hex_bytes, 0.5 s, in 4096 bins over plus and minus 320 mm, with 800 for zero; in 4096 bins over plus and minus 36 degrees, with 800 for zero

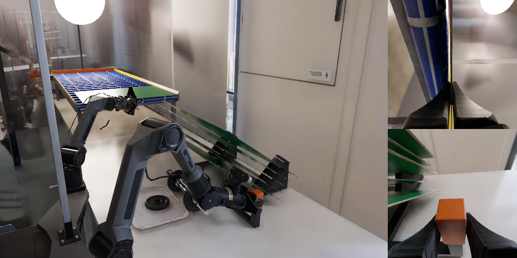R 203 510 879, 79 36 50, 51 6 -86, 32. L -361 353 1765, -13 -1 99, 0 -100 -1, 2. Camera 610, 0 29 96, 100 0 0

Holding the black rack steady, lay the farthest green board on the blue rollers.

8008008008008007FFFFF8047FD801800800800FFF
